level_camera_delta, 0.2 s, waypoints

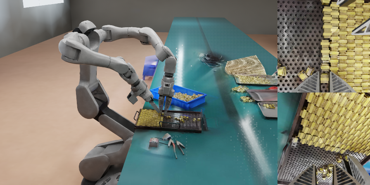R 114 706 1630, 55 79 27, -29 -13 95, 29. L 159 764 1723, -12 99 -5, -98 -11 15, 15. Camera 815, 0 34 94, 100 0 0

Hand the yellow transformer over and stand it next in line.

R501498500500500500501 L500500500500500500493
